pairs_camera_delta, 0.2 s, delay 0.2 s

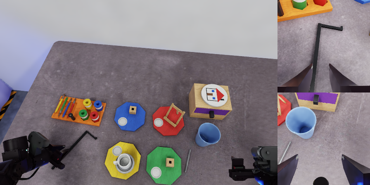R 329 208 551, 0 -8 100, 100 -2 0, 69. L -297 227 711, 45 -2 89, 84 34 -42, 25. Camera 782, -1 -51 -86

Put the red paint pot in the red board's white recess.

R: position x=+0 y=+0 z=+0 rotation rx=+0.0 ry=+0.1 rz=+0.0 grip=+1 | L: position x=+66 y=-81 z=+27 rotation rx=-19.5 ry=-24.5 rz=-22.0 grip=+24
